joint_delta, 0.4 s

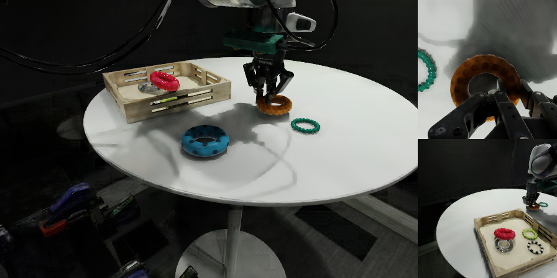R joints 9 32 -7 -101 4 133 1, 664 33 22, 1 0 -100, -1 100 0, 25. Camera 166 -323 274, 55 65 -53, 75 -66 -2

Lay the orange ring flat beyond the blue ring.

R500504499504498495503475
